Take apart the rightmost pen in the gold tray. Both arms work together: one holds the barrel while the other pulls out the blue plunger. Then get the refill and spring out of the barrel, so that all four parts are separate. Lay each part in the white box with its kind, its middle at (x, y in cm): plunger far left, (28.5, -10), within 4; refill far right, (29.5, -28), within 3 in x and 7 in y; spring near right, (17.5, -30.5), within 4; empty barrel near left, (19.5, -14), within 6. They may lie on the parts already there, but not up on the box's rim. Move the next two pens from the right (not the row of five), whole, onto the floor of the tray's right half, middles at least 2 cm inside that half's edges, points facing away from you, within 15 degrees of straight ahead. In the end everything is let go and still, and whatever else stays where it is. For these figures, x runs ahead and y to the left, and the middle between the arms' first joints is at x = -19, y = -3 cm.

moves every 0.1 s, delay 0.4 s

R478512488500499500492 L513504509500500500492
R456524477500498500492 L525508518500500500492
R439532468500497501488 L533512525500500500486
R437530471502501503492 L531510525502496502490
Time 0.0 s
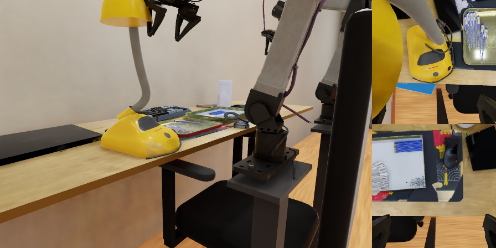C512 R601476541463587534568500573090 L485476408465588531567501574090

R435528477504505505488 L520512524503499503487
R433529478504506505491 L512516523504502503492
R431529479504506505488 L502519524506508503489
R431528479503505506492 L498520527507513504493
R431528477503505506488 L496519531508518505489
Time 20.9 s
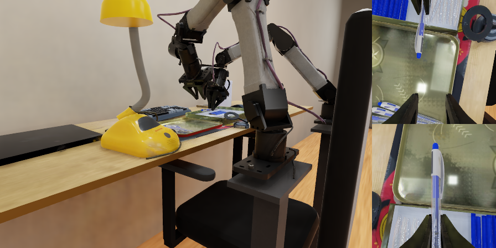C512 R527536496470577443418509556008 L514521469529587540585496447026

R498480497498498506493 L491505509500497503500
R499480497498499505493 L492505509499497503500
R499480497498499505493 L492506508499497502500
R499480497498499505493 L492506508499497502500
R499481498498499505493 L493506508499498502500
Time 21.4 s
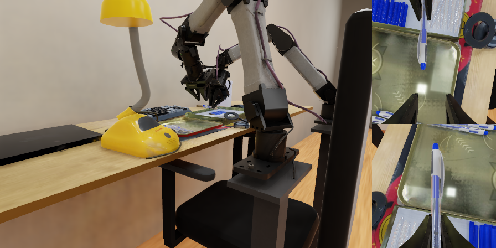C512 R526534495468571438414505550008 L515522472529587541585496448026

R499481498498499505493 L493506508499498502500
R499481498498499505493 L493506508499498502500
R499481497498499505493 L493506508499498502500
R499481497498499505493 L493506508499498502500
R499482498498499504493 L493506508499498502500
R499485498499499504493 L494505506
R500486498499499503493 L496503504
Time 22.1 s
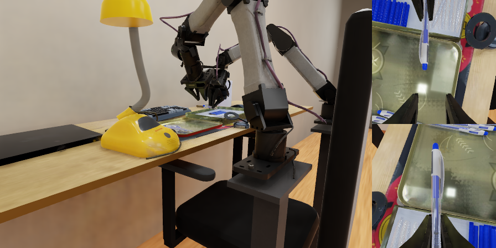C512 R526533495468571437414505550008 L515522472528587541586497448026

R500487498499499503493 L498500502
R500487499499499503493 L499499502
R500487499499500503493 L499499502
R500487499 L499499502
R500487498 L499499502
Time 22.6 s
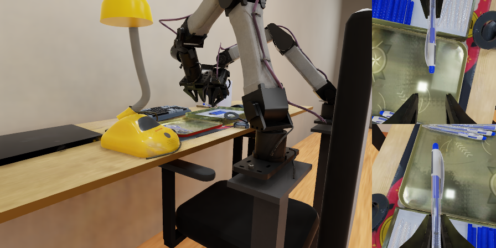C512 R526532495467570437413504550008 L514524474526588540586497450026

R500487498
R500487499
R499487499
R499487499
R499487499
R499487499
R501493499499500501493 L503503503
R503499499499500499493 L505505505
R504502499 L505505505
R504503499 L505506505
R504503499 L504507505
R503502499 L504507505
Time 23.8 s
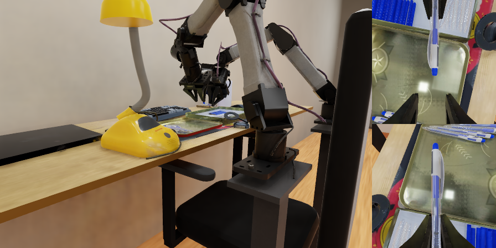C512 R526531495466570437413503550008 L514524475526588541586498450026

R502501499 L505507505
R502501500 L505507504
R502501499 L504507504
R502501500 L503506503
R502501500 L502505501
